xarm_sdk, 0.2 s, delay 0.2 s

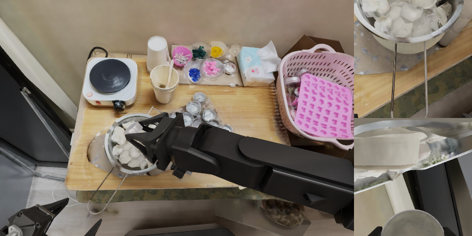R 466 111 117, 37 84 -40, -78 52 35, 38. L 315 198 145, 60 -37 -71, -53 -85 -1, 64. Camera 329 62 511, 39 -9 -92, -6 -100 7
right.set_servo_cartesian([466.4, 111.1, 117.1, 139.3, 57.9, -159.6])
right.set_gripper_position(322)
left.set_servo_cartesian([314.9, 197.8, 145.1, -179.5, -45.1, -32.4])
left.set_gripper_position(547)

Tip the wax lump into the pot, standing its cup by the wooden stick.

right.set_servo_cartesian([473.2, 99.2, 108.2, 143.6, 58.3, -156.3])
right.set_gripper_position(281)
left.set_servo_cartesian([315.1, 197.8, 145.2, -179.6, -45.1, -32.2])
left.set_gripper_position(554)
